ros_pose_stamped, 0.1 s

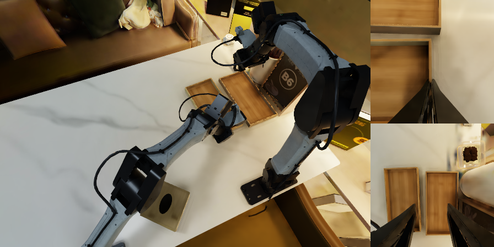R 406 -393 174, 39 -1 -92, 1 -100 1, 54. L 242 -267 19, 2 -57 -82, -100 -4 0, 5. Camera -10 19 710, 44 -19 -88, -39 -92 0
right_pose: {position: {x: 0.4062, y: -0.3927, z: 0.1736}, orientation: {x: 0.980, y: 0.007, z: 0.199, w: 0.005}}
right_gripper: {position: 0.0537}
left_pose: {position: {x: 0.2416, y: -0.2670, z: 0.0195}, orientation: {x: 0.687, y: -0.661, z: 0.216, w: 0.209}}
left_gripper: {position: 0.0050}

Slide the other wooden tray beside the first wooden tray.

right_pose: {position: {x: 0.4061, y: -0.3927, z: 0.1736}, orientation: {x: 0.980, y: 0.008, z: 0.198, w: 0.005}}
right_gripper: {position: 0.0541}
left_pose: {position: {x: 0.2305, y: -0.2906, z: 0.0194}, orientation: {x: 0.673, y: -0.672, z: 0.207, w: 0.227}}
left_gripper: {position: 0.0000}
